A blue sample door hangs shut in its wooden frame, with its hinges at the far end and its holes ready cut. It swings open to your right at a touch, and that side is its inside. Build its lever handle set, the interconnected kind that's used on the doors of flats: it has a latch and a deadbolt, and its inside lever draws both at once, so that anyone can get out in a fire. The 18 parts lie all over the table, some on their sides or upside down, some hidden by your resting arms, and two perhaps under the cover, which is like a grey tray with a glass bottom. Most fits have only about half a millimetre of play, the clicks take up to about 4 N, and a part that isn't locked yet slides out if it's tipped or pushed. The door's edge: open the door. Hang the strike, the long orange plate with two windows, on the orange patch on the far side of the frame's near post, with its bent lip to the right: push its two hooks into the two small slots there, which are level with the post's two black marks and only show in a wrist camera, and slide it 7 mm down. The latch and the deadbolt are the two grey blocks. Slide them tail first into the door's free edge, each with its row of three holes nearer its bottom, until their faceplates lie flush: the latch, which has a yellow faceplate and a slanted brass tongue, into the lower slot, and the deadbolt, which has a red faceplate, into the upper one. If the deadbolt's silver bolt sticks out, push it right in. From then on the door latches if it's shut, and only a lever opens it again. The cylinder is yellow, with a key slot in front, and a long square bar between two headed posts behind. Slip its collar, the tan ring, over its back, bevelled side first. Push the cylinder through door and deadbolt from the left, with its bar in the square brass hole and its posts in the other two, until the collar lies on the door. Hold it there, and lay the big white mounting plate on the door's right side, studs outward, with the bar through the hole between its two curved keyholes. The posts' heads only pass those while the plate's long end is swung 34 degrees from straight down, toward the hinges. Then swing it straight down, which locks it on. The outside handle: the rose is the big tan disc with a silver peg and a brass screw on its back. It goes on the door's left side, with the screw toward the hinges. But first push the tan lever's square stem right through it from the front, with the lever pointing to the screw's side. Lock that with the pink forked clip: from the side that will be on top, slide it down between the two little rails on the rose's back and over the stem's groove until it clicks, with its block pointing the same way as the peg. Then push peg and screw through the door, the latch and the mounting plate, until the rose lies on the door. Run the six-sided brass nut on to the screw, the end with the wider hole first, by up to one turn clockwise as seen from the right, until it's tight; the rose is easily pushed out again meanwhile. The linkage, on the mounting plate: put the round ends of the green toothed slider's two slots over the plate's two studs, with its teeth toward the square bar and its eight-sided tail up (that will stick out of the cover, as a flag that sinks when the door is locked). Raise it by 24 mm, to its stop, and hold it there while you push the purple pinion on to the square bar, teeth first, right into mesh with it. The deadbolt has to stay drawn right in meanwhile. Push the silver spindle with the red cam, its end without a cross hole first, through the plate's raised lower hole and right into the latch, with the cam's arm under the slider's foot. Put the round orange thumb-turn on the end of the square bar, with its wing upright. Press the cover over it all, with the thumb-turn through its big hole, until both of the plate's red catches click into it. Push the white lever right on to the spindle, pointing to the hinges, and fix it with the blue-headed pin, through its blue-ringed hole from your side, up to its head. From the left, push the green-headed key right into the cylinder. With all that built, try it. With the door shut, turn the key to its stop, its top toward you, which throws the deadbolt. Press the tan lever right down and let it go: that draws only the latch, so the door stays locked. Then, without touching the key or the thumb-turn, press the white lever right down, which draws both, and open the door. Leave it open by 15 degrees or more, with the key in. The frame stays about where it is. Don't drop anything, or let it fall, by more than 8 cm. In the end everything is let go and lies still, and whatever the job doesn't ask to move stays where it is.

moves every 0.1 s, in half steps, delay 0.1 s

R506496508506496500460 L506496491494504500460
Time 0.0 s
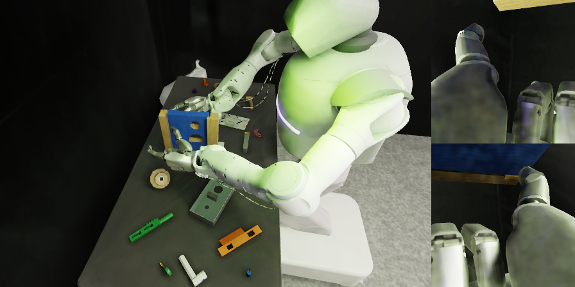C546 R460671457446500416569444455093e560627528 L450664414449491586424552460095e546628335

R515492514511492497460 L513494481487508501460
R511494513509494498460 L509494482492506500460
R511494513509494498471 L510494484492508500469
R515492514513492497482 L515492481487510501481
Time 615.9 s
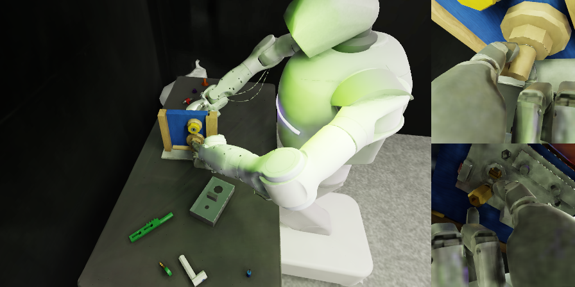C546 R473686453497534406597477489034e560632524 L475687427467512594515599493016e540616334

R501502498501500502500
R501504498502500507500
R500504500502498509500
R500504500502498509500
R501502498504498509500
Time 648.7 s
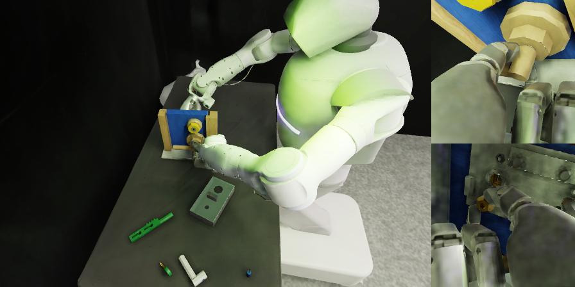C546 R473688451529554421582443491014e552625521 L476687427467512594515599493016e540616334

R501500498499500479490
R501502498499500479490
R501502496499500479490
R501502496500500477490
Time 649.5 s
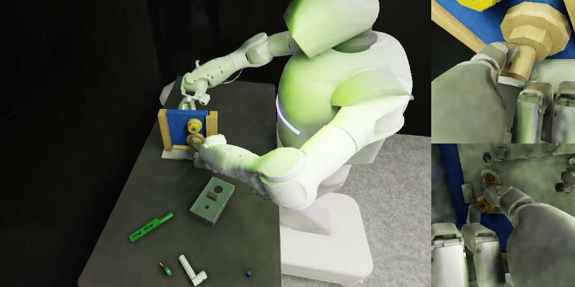C546 R473687451544541420559420492014e545624511 L476687427467512594515599493016e540616334

R501502496499500479490
R501502496499500481490
R501502498500498485490
R501502498500498492490
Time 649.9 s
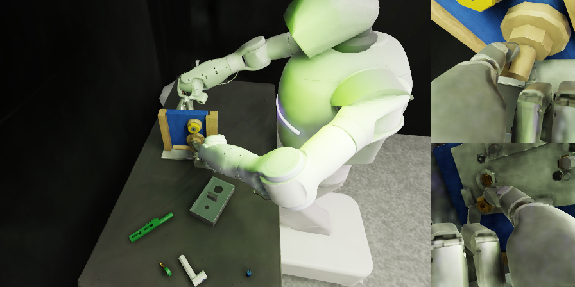C546 R473687451550533420547412493014e542625504 L476687427467512594515599493016e540616334

R501502496
hold
hold
hold
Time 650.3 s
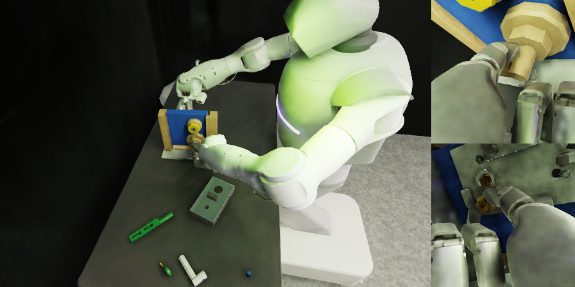C546 R473687451551532420545411494014e541625501 L476687427467512594515599493016e540616334

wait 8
R501502498500502500525
R501502498500502500525
R501504498500500500519
hold
hold
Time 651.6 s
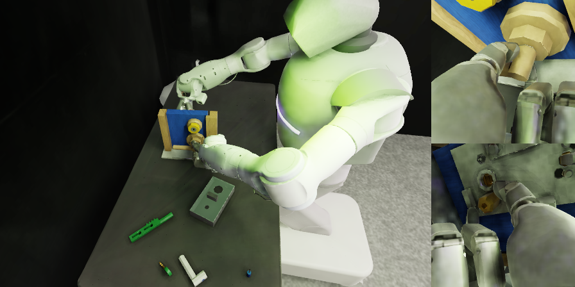C546 R473688450551532420545411493035e541625502 L476687427467512594515599493016e540616334

hold
hold
R500498500500500506500
R499498502501500513500
R498500506501500519500
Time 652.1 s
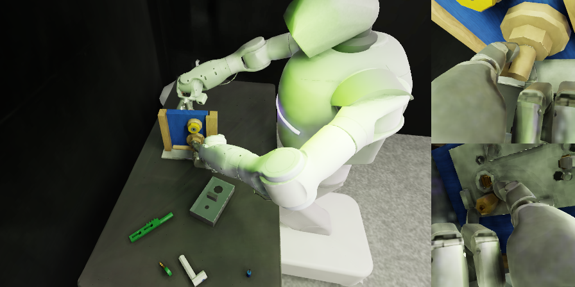C546 R473688450551533420547412494035e542625502 L476687427467512594515599493016e540616334

R499500504502500523500
R500500506502500525500
R500498506501500527500
R498500506502500530500
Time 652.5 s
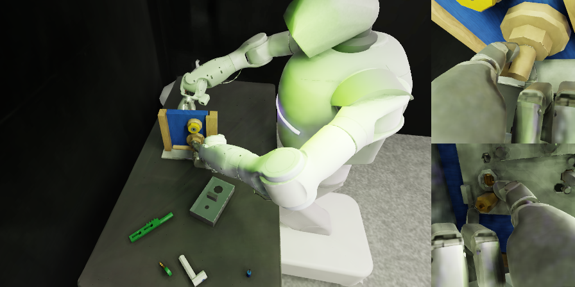C546 R473687450544543421563423493035e546624512 L476687427467512594515599493016e540616334

R499500504502500530500
R501500502501500527500
R501502504501502527500
R499502504501502527500
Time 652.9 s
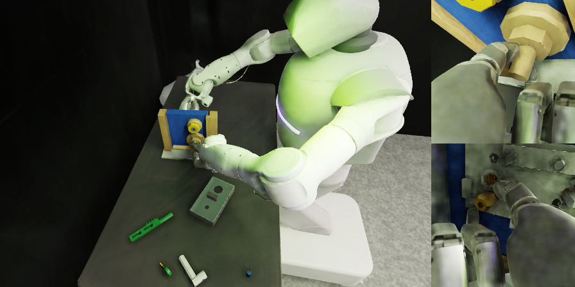C546 R473687451533552421578438492035e550624519 L476687427467512594515599493016e540616334

R499500502501500527500
R501500502502500530500
R501502502502500530500
R499502502501500527500
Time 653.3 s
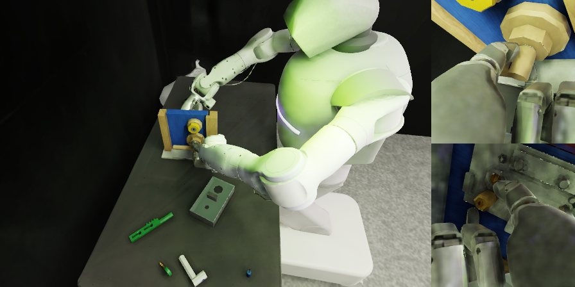C546 R473687451523558422589454491035e554624523 L476687427467512594515599493016e540616334

R499500502501500527500
R501500502501500529500
R502500501501500529500
R500502500502500525500
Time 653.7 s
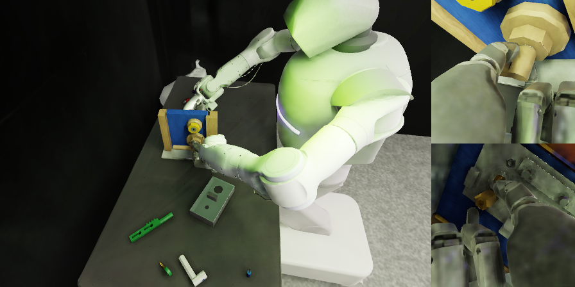C546 R473687451510563423596475491035e557625526 L476687427467512594515599493016e540616334

R499502502502500525500
R500500500501500521500
R502500501500500515500
R502500501500500506500
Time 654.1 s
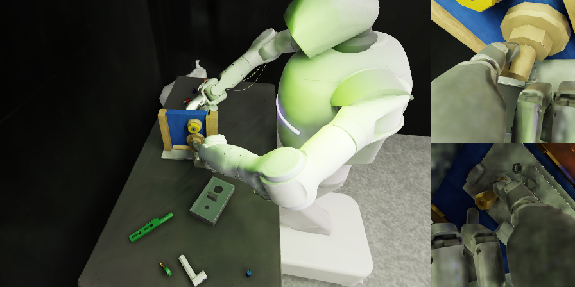C546 R473687451498564423599493491035e559627527 L476687427467512594515599493016e540616334

hold
hold
hold
R498504501501502498500
R498506499501504496500
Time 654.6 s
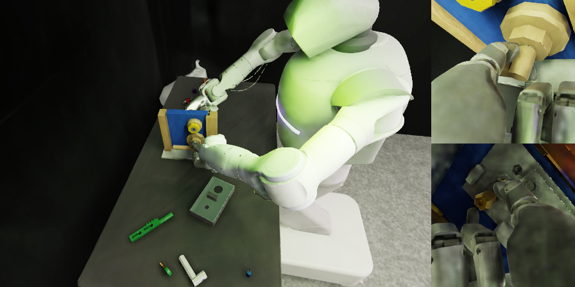C546 R473687451496564423600495492035e559627527 L476687427467512594515599493016e540616334

R501504498501504496464
R501500498500502500464
R500500500500500500487
R499500502500500500487
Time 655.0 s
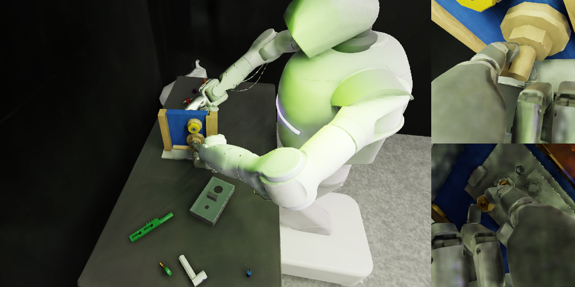C546 R473688451496565424599494489016e559627527 L476687427467512594515599493016e540616334

R500500500500500500487
R500500500498500493490
R500500500499500487490
R500500500498500483490
R500500500497500479490
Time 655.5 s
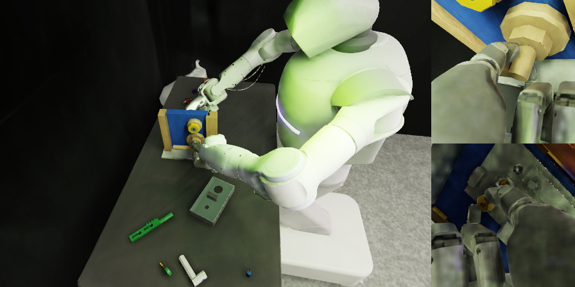C546 R473688451500564423599487490016e559626527 L476687427467512594515599493016e540616334

R500500500498500477490
R500500500500500477490
R501500498499500479490
R501500498497500479490
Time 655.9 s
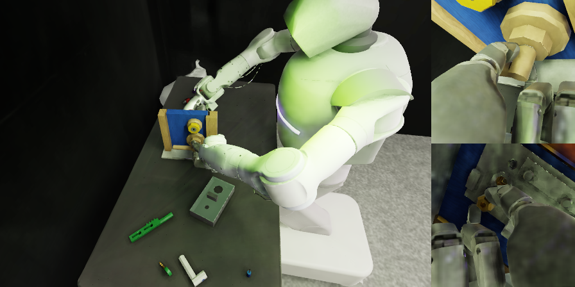C546 R473688451511563423595471490016e556625526 L476687427467512594515599493016e540616334

R500502500498500477490
R500502500500500477490
R501502498500502477490
R501502498498502477490
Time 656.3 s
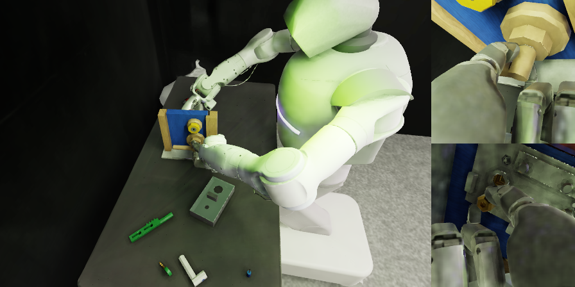C546 R473688451521559422589456490016e554625523 L476687427467512594515599493016e540616334

R500502500498500477490
R500502500499500479490
R501502498499500479490
R501502498500500477490
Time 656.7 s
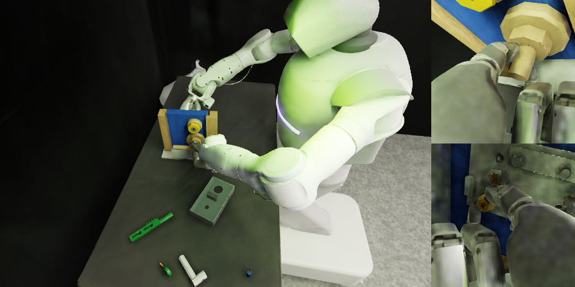C546 R473688451530554421581442491016e551624520 L476687427467512594515599493016e540616334

R501502498500500477490
R501502498500502477490
R501502498498502477490
R501502498498500477490
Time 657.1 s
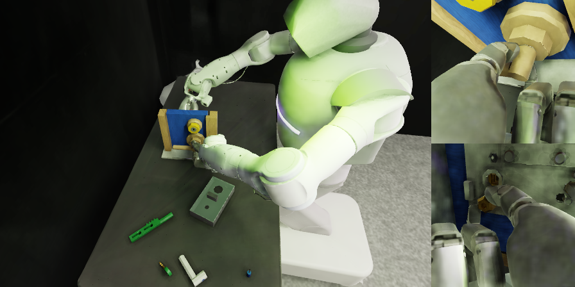C546 R473688451538547421569429491016e548624516 L476687427467512594515599493016e540616334

R501502498499500479490
R499500498499500479490
R499500498500502477490
R498502499499502479490
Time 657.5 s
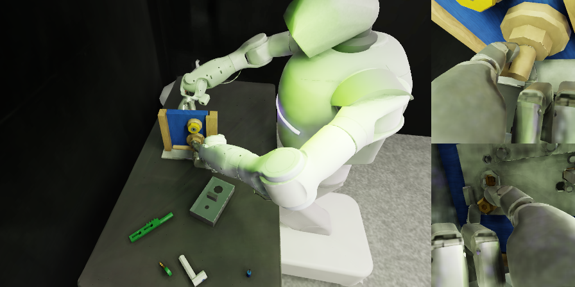C546 R473688451546539420556418492015e545625510 L476687427467512594515599493016e540616334

R498502499498500483490
R496502499500502485490
R496502499502502492490
R496502501
